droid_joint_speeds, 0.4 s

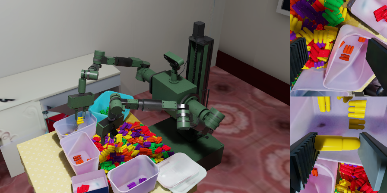R joints 20 86 9 -58 -87 -97 -40, 708 -130 184, 24 9 -97, -97 -8 -24, 42. L joints -44 79 41 -46 34 -90 48, 693 208 252, 14 -17 -98, 95 30 8, 62. Torso joints 208. Base. Camera 1170 1265 1306, -46 -68 -56, -83 56 0

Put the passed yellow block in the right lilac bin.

[-0.03, 0.03, -0.05, 0.03, -0.05, 0.01, -0.04, 0.66, 0.01, 0.00, 0.01, 0.03, 0.00, -0.01, 0.02, 0.28, 0.000, 0.000, 0.000, 0.000]
